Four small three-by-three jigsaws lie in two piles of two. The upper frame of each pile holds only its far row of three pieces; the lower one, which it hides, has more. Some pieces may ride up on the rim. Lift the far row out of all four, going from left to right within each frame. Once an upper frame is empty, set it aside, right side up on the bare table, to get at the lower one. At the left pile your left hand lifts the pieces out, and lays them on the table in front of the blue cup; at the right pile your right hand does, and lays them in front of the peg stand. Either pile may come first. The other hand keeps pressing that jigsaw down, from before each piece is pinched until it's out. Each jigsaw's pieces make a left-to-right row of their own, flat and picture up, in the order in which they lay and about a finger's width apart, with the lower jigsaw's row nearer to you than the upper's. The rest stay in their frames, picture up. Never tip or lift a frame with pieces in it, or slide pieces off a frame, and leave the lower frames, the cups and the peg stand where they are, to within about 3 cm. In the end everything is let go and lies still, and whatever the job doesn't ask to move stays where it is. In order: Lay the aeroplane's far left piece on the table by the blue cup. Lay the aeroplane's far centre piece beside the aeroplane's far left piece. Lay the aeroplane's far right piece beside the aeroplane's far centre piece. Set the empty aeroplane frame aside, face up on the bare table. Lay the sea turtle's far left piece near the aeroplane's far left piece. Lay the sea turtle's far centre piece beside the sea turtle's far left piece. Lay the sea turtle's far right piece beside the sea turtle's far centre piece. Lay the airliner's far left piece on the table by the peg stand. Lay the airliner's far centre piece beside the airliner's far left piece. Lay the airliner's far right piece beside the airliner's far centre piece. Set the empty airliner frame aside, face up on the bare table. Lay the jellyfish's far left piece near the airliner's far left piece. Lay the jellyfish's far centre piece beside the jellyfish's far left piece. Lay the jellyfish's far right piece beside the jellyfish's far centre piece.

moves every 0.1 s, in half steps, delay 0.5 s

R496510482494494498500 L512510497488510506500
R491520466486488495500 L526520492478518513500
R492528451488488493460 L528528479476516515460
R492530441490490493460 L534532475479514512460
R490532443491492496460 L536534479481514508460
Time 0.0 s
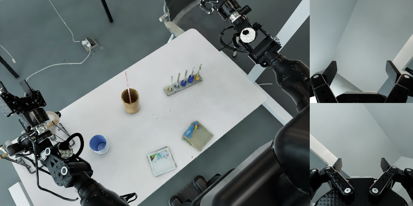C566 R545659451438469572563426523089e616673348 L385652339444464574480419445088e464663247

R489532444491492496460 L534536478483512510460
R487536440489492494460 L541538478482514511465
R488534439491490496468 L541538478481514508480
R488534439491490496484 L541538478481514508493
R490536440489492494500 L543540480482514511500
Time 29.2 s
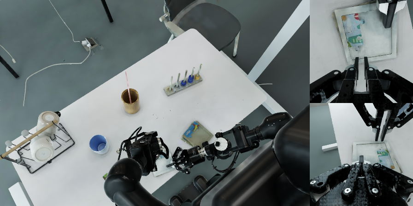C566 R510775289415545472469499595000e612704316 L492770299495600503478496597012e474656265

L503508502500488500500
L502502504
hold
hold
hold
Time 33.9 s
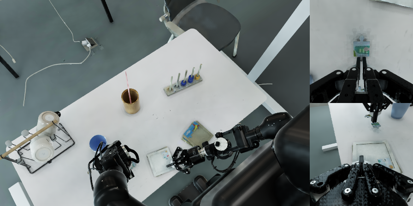C566 R510775289415545472469499595000e612704316 L461772289495600501447497585006e467654257

L477504498e507506508
L481502506502498501500
L486502505
L489504502500496500500
L490506503
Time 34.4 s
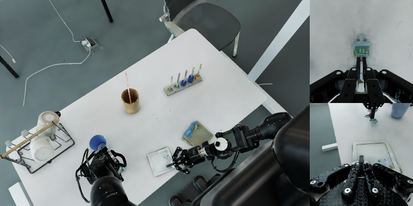C566 R510775289415545472469499595000e612704316 L451774285494600500442496582006e465657254

L490510503503496500500
L495506504
L498502503502498501507e507500510
L498500506502500501507e508498513
L499498512502502501505
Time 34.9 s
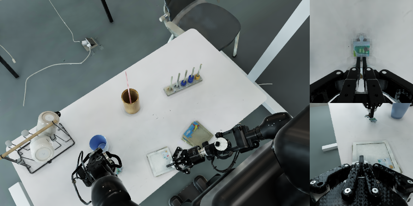C566 R510775289415545472469499595000e612704316 L446775284494600500440497580006e466659254

L499496512
L498496509
L498498503
hold
hold
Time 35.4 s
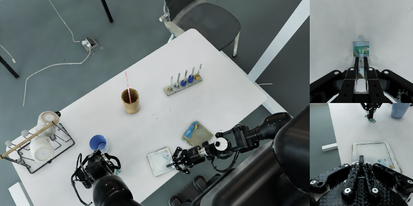C566 R510775289415545472469499595000e612704316 L446777283494600500438496579012e467660255

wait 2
L502490501500516497500
L502480501500532497500
L514474505500538497500
L531472508500538497500
L548476513500538497500
L555480516500538497500
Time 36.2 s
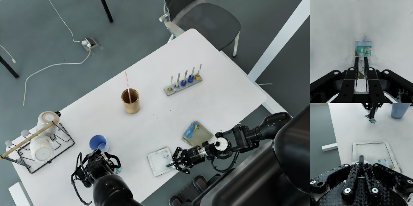C566 R510775289415545472469499595000e612704316 L446776284494600501440496580012e467659255

L561486518500538497500
L560490517500538497500e526476535
L560492517498540496500e531480536
L561492518498540496500
L561494518501540496500
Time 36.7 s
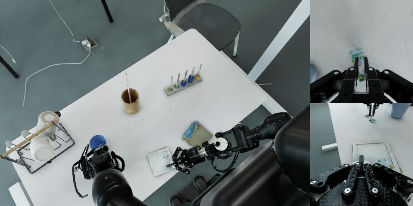C566 R510775289415545472469499595000e612704316 L453771286497600501470498595012e468652258

L562494514500540497500
L562496514498538496500
L564496515498540496500
L562498517500540497500
L565500516501540496500e519502514
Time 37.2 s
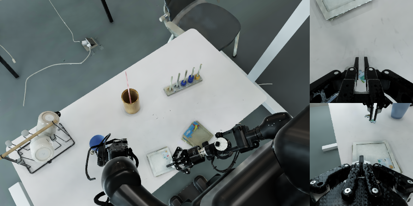C566 R510775289415545472469499595000e612704316 L468768290501600501504499600012e474647266

L564502515499540494500e514508511
L562502511498536496500
L562504511498538496500
L564504515498540496500
L560508517500538497500e519520512
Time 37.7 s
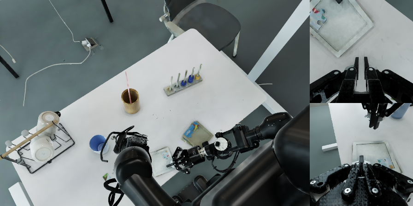C566 R510775289415545472469499595000e612704316 L484768293504600499539499592012e481645272

L554508515501534498500e511524506
L536510505500520497500
L529510504498522496500
L525510506500526497500
L524510505501522498500
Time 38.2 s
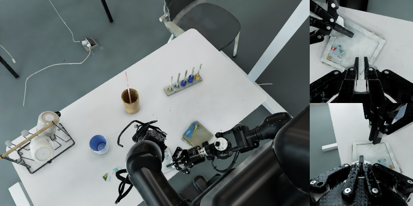C566 R510775289415545472469499595000e612704316 L499768296506600496568499573012e487647276

L517508500498512499500
L510510500498516499500
L509512502500522497500
L510514500500524497500
L506512499498514499500
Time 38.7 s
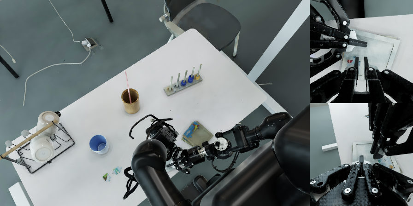C566 R510775289415545472469499595000e612704316 L508770298507600495583497555012e490652277

L504510498
L500508500
L500508500
L500506500
L502506497
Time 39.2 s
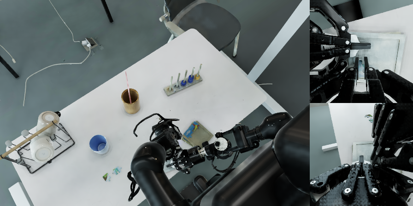C566 R510775289415545472469499595000e612704316 L510773299507599493592496540012e490656276

L504504498
L504504498
L505504496
L505502496
L505502496
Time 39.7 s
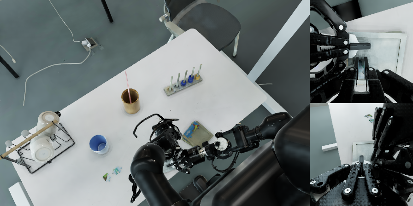C566 R511775289415545472469499595000e612704316 L510774299507599492592497539012e489659276

L505502496
L505502496
L505502496
R500502500 L505498496
L504492498
L507496498
hold
L501504498
L501506498
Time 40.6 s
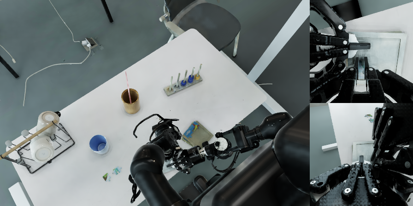C566 R511775289415545472469499595000e612704316 L510774299507599492592497539012e489659276

L500506500
L503506500
L504506498
L505504496
L508504496
L507502498
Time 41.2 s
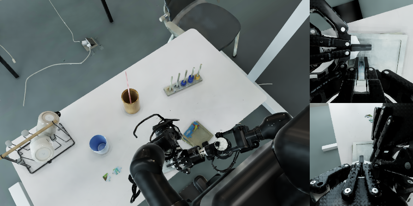C566 R510775289415545472469499595000e612704316 L510774299507599492592496539012e489659276

L507502498
L508504496
L508504496
L507502498
L507498498
L507492498
L507496498
hold
L500504500
L500506500
L500506500
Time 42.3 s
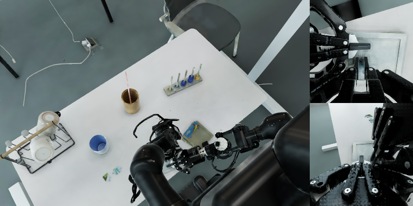C566 R510775289415545472469499595000e612704316 L510774299507599492592497539012e489659276

L501506498
L504506498
L504504498
L507504498
L507504498
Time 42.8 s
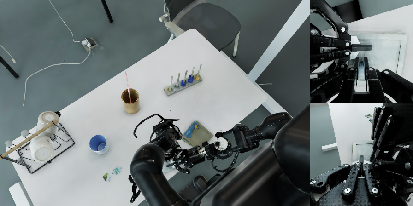C566 R510775289415545472469499595000e612704316 L510774299507599492592496539012e489659276

L507504498
L507504498
L507504498
L508502496
R500498500 L503494500
R500496500501500498500 L500486503
R508492499 L500486503
R517488500 L499490502
R522490497 L500496497
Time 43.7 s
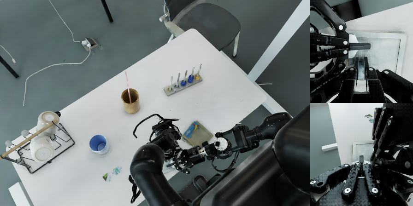C566 R510775289415545472469499595000e612704316 L510774299507599492592497539012e489659275

R518492496 L500500500
R514494495 L500502500
R511492496 L500504500
R509492494
R504496495 L500508500
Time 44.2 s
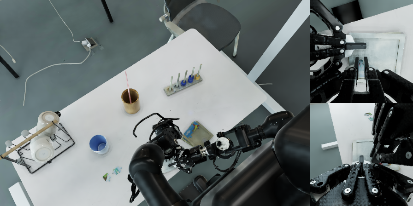C566 R513775290416547473469499595000e615704317 L510772299507599492592496539012e489657276

R499500494 L499512502
R496502495 L500510500
R498502496e492498507 L501508498
R501500496e494496508 L500506500
L500504500
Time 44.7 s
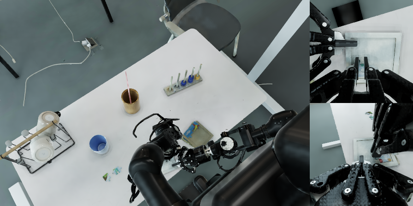C566 R517775290416547473469499595000e618703317 L510773298508599492592496539012e488658276

hold
hold
hold
hold
L498496499
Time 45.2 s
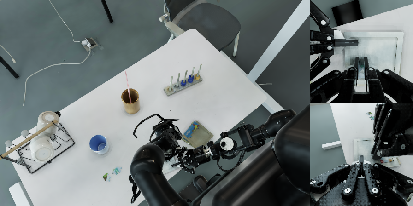C566 R516775289415546473469499595000e617703318 L511774299508599492592496539012e489659275

L498490499
L496486509
L493482520
L492488521
L494494521
L497498518
L496500515
L496500512
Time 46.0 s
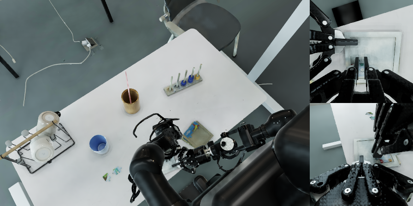C566 R517775289416546473469499595000e617703318 L510772299508599492592496539012e489658276

L497500510
L498500506
hold
hold
hold
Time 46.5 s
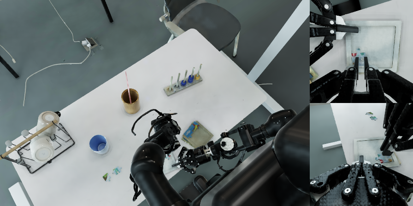C566 R517775289416546473469499595000e617703318 L509771304507599492592496539012e489659276

L508504486500496500500
L515506476500492500500
L516506472500490500500
L510504480500492500500
L504502488
L504502491
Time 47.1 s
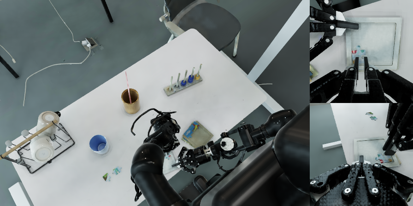C566 R517775289416546473469499595000e617703318 L509771304507599492592496539012e489660275

L506506489e506492505
L507506488e508492506
L504506495
L503508500
L500508500
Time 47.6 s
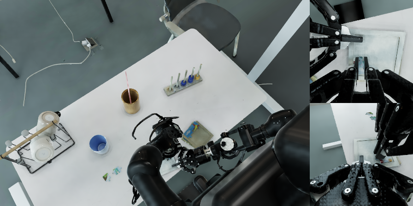C566 R517775289416546473469499595000e617703318 L512772300508599493590496544012e487659275

L500506500
L500506500
L498504499
hold
hold
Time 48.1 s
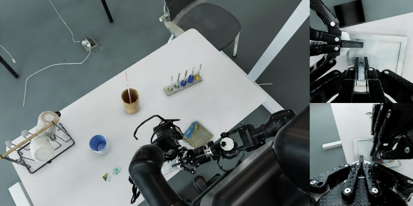C566 R517775289416546473469499595000e617703318 L513774298508599493589496545012e488659275

hold
hold
L500502500
R498502499
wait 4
L500502500500500500494
L500502500500500500494
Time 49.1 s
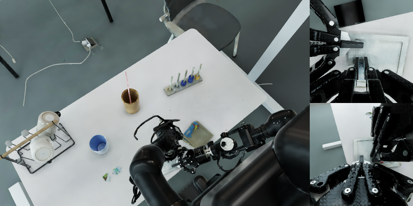C566 R517775289415546473469499595000e617703318 L513775298508599493589496545012e489660275

hold
hold
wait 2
L500500500
L499496502
L499486502
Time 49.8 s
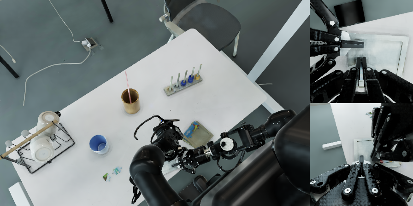C566 R516775289415546473469499595000e617703318 L512775298508599493589496545006e488660275

L499478502
L476480499500496500500
L451484496502492501500
R502492501 L433490492502492501500
R502482501 L430496493500492500500
R512472511 L429498492500490500500
R522466521 L428500493502490501500
R524478528 L427502490502492501500
R522486524 L428504489500492500500
